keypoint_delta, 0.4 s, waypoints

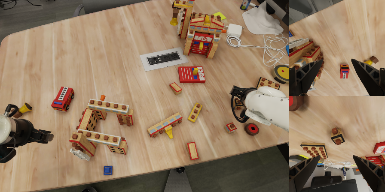R 444 659 406, 32 74 60, -88 0 47, 89. L -361 600 206, 4 97 25, -98 -1 19, 81. Camera 744, 0 86 51, 100 0 0

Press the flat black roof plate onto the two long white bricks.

R615526517514492491514493510 L500501499495500502504499500
